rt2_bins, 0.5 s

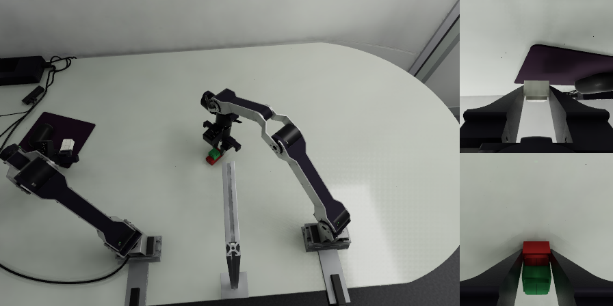R 336 29 21, -20 17 -97, -72 -69 3, 31. L 359 592 45, 77 0 -64, 2 100 2, 31. Camera -199 5 913, 51 -2 -86, -6 -100 -2

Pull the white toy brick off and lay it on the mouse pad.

0 128 128 129 129 127 129 255 128 139 114 127 128 129 255
